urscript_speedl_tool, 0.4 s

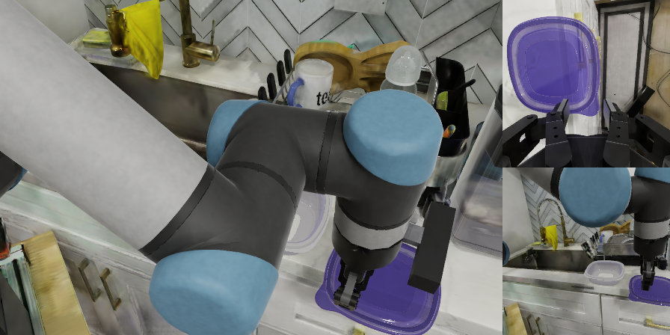R 138 475 316, 8 98 17, -43 19 -88, 42. Camera 559, 0 66 76, 100 0 0

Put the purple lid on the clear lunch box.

speedl(in_tool([0.041, 0.012, 0.065, -0.02, 0.01, 0.02]), a=5)
rq_move(129)
